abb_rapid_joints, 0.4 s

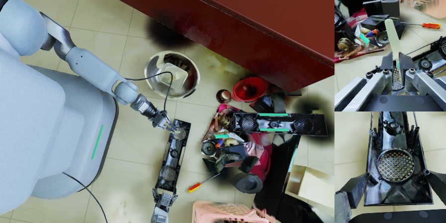R joints -45 63 -2 53 -8 16 -64, 400 -132 55, 1 71 -71, 100 -3 -1, 86. L joints 94 -67 -17 -106 -2 8 4, 377 135 190, 81 -32 -49, -44 -89 -13, 9. Camera 357 65 1002, -5 19 -98, 97 23 0
T_ROB_R: MoveAbsJ [-45.2,63.0,-1.6,52.6,-8.4,15.6,-64.2], vmax, fine, tool0;
T_ROB_R: g_MoveTo 86.0;
T_ROB_L: MoveAbsJ [94.3,-67.2,-16.8,-105.9,-1.6,8.1,3.7], vmax, fine, tool0;
T_ROB_L: g_MoveTo 9.1;

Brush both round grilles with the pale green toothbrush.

T_ROB_R: g_MoveTo 70.0;
T_ROB_L: MoveAbsJ [93.0,-77.7,-26.6,-101.2,-19.8,6.4,2.6], vmax, fine, tool0;
T_ROB_L: g_MoveTo 0.0;
